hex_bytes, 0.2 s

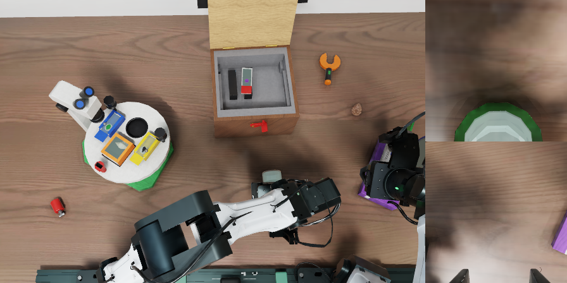R 310 734 199, -16 88 45, 98 20 -6, 30. L 134 883 201, -1 89 45, -100 1 -4, 79. Camera 914, -2 94 35, 100 2 0

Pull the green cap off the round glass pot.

800800800800800800AB980080080080080080026B
